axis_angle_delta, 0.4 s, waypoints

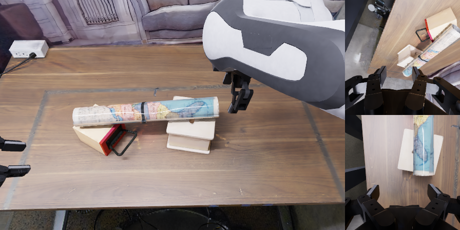R 479 -149 301, 2 9 -100, 100 -1 2, 85. L 300 295 353, 30 -64 -71, 91 42 0, 45. Camera 88 8 792, 57 -2 -82, -3 -100 0

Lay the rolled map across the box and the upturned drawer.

right position: -0.7 0.0 0.1; rotation: 0.56 0.70 0.44 1.3; gripper: 8.5
left position: 0.0 0.0 0.0; gripper: 4.5
